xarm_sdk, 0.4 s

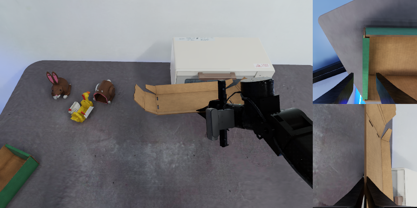R 365 -138 242, 55 58 -60, 70 7 71, 2. L 141 538 97, -1 -1 -100, 92 -39 0, 30. Camera 3 -5 739, 62 -1 -79, -1 -100 1
right.set_servo_cartesian([364.7, -137.7, 242.4, 130.2, -21.6, 118.8])
right.set_gripper_position(24)
left.set_servo_cartesian([141.5, 537.9, 97.0, -179.9, 0.9, 67.0])
left.set_gripper_position(293)

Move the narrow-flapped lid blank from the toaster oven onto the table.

right.set_servo_cartesian([316.4, -97.7, 236.9, 127.1, -22.7, 122.7])
right.set_gripper_position(0)
left.set_servo_cartesian([141.4, 537.7, 97.0, -179.9, 1.0, 67.0])
left.set_gripper_position(302)
